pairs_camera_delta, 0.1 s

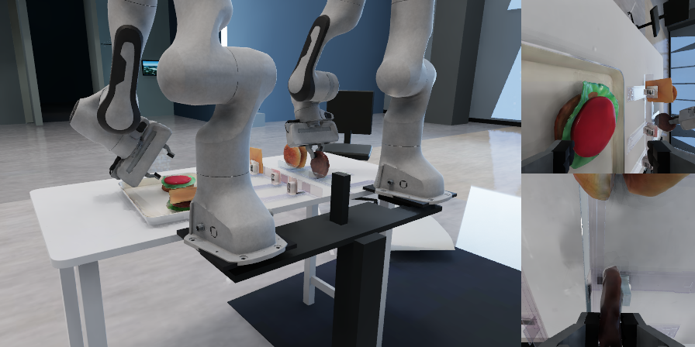R 192 -64 1309, 20 97 -12, 86 -12 50, 17. L -291 -25 1155, 69 49 54, 52 -85 10, 62. Camera 349, 0 -97 -25

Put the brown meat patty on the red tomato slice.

R: rotation rx=+0.0 ry=-0.1 rz=+0.1 grip=-3 | L: position x=-18 y=-23 z=-17 rotation rx=-0.5 ry=+0.2 rz=+0.8 grip=+1
